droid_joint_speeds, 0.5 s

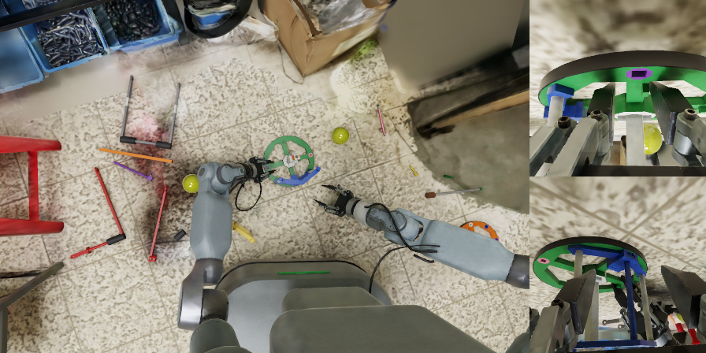R joints -40 35 -58 98 -143 8 -4, 278 -87 82, 31 57 -76, -87 49 2, 57. L joints 60 -78 -23 -62 -149 9 -60, 380 70 11, 17 -68 -71, 97 24 0, 28. Camera 293 200 1105, 5 -9 -100, -1 -100 9

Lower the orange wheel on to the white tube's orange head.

[0.14, -0.43, -0.08, 0.11, -0.08, 0.25, 0.36, 0.43, 0.00, 0.00, 0.00, 0.00, 0.00, 0.00, 0.00, 0.73]
